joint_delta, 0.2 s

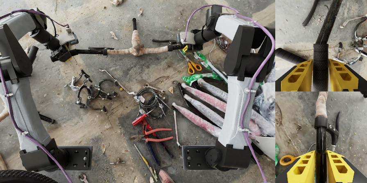R joints -6 158 118 -45 -27 -102, 517 -245 79, 13 45 -88, 98 9 18, 22. L joints 14 154 118 -59 16 75, 463 338 98, -3 -30 -95, -86 -48 17, 31. Camera 84 -1 799, 26 0 -97, 0 -100 0

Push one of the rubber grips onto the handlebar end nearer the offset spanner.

R500500500499500501478 L483511518522501621469
